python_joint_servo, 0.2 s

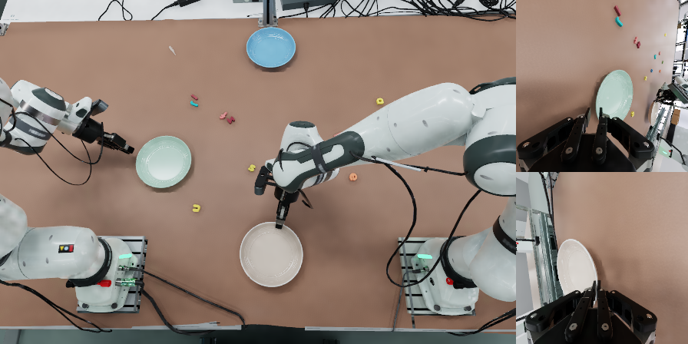R joints 36 30 28 -125 36 136 -44, 109 -20 40, -63 16 -76, 74 -18 -65, 6. L joints 5 15 11 -142 -44 122 66, 370 502 58, -18 -62 -76, -21 -73 65, 23. Camera -50 22 1040, 32 3 -95, 0 -100 -3
right.servo_j([0.626, 0.530, 0.482, -2.177, 0.626, 2.371, -0.776])
right.gripper.move(0.006)
left.servo_j([0.079, 0.257, 0.192, -2.480, -0.760, 2.126, 1.159])
left.gripper.move(0.023)

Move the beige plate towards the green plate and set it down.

right.servo_j([0.625, 0.532, 0.482, -2.175, 0.625, 2.367, -0.775])
right.gripper.move(0.000)
